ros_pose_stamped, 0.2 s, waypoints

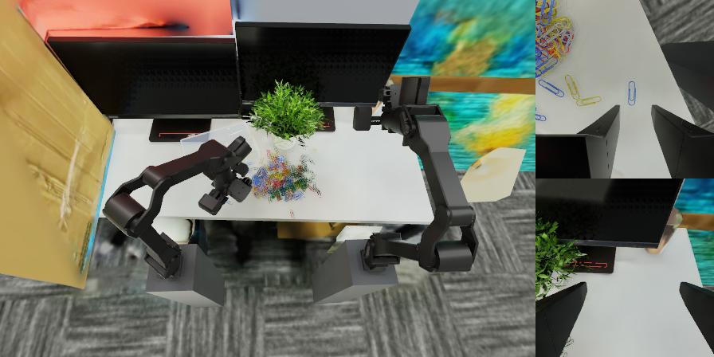R 355 -312 273, 75 -2 -67, 0 -100 2, 86. L 210 143 57, -1 1 -100, -84 55 1, 29. Camera -172 34 890, 47 -3 -88, -3 -100 2
right_pose: {position: {x: 0.3555, y: -0.3119, z: 0.2726}, orientation: {x: 0.913, y: 0.004, z: 0.408, w: 0.010}}
right_gripper: {position: 0.0858}
left_pose: {position: {x: 0.2105, y: 0.1432, z: 0.0565}, orientation: {x: 0.476, y: -0.879, z: -0.007, w: 0.002}}
left_gripper: {position: 0.0286}

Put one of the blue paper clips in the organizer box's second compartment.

right_pose: {position: {x: 0.3554, y: -0.3120, z: 0.2725}, orientation: {x: 0.913, y: 0.003, z: 0.408, w: 0.010}}
right_gripper: {position: 0.0860}
left_pose: {position: {x: 0.2113, y: 0.1434, z: 0.0435}, orientation: {x: 0.475, y: -0.880, z: -0.007, w: 0.002}}
left_gripper: {position: 0.0169}
